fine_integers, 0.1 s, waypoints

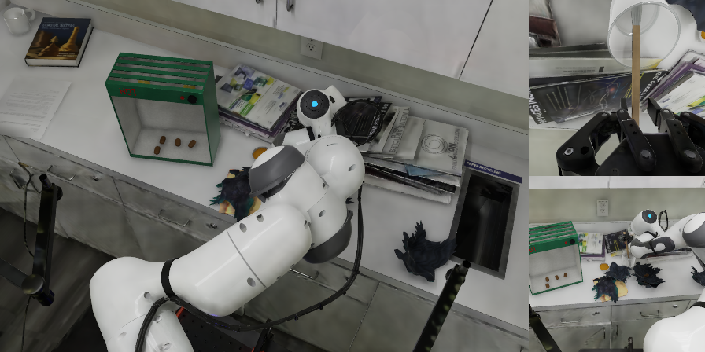R 823 63 139, 56 18 -81, -31 95 1, 35. Camera -135 -285 1227, 52 28 -80, 47 -88 0
82327,6270,13876,-3916,24909,1343,3465

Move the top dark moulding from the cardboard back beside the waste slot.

79504,5604,17397,-3944,24941,1305,3539
